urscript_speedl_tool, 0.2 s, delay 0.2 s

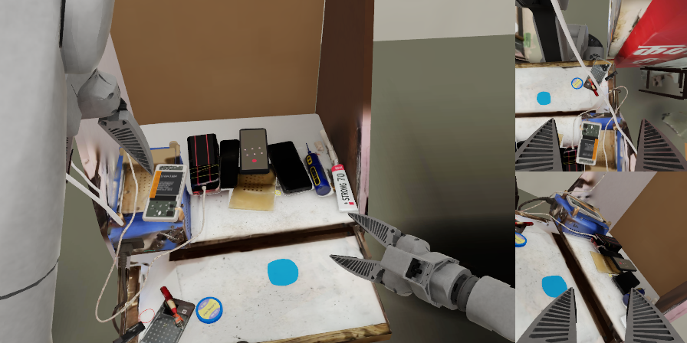R 157 744 521, -61 39 69, 42 -59 69, 79. L -242 503 481, 3 100 -2, -99 3 -10, 119. Camera 906, -2 73 69, 100 2 0

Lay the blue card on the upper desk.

speedl(in_tool([0.011, -0.026, 0.082, 0.53, 0.14, -0.53]), a=5) # right
rq_move(85) # right
speedl(in_tool([0.000, 0.000, 0.000, 0.00, 0.00, 0.00]), a=5) # left
rq_move(2) # left
